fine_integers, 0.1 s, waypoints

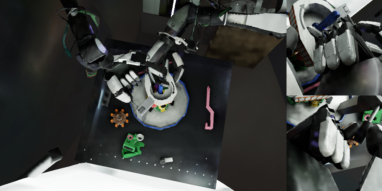R 493 -82 152, 83 39 -40, 50 -21 84, 13, tips 20 90 71, 20 52 75, 16 74 8, 35 72 0, 52 73 -14. L 405 49 153, 54 48 -69, 64 -77 -4, 15, tips 33 -88 66, 30 -45 68, 20 -72 11, 36 -69 -3, 50 -67 -14. Camera 735 22 1182, -25 -5 -97, -22 98 0
49345,-8164,15153,16325,16817,14422,1300,2024,9018,7070,2022,5163,7534,1595,7430,849,3520,7242,-37,5152,7308,-1411,40544,4881,15264,-24890,-8763,-10486,1545,3274,-8845,6612,3014,-4505,6801,2049,-7179,1143,3564,-6948,-301,5000,-6749,-1450

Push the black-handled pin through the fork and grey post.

49954,-7210,15153,16295,16962,14450,0,2022,9049,7078,2022,5159,7535,1595,7430,849,3516,7242,-44,5152,7308,-1412,40457,4841,15296,-24914,-8700,-10492,0,3280,-8869,6614,3021,-4327,6870,2052,-7179,1147,3564,-6948,-301,5000,-6749,-1450
